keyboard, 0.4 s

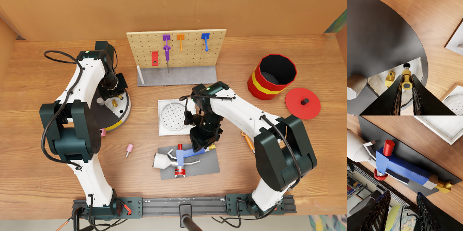R 88 723 135, -19 85 -50, 77 44 46, 43. L -235 734 355, 1 100 3, 91 -2 41, 16. Camera 801, -1 94 34, 100 1 0

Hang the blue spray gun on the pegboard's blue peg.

R> a1 f5 s6 i8 q14 j3 L> x16
